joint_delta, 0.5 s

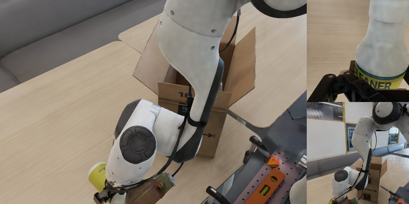R joints 13 35 18 -129 -90 160 116, 435 298 110, 32 -2 -95, 6 100 0, 69. Camera 78 534 877, 47 -53 -71, -75 -67 0

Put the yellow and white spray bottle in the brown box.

R479484515482529504462460
